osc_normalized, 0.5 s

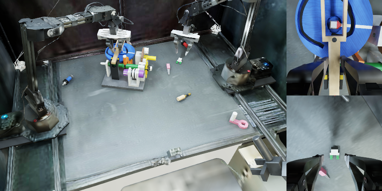R 240 -276 47, -19 16 -97, -63 -77 -1, 42. L 230 84 144, 10 -7 -99, -42 -91 2, 20. Camera -712 228 864, 64 -19 -74, -29 -96 0

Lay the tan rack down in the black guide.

[0.000, 0.000, 0.000, 0.000, 0.000, 0.000, -0.39, 0.001, 0.002, -0.024, 0.000, 0.000, 0.000, 0.99]
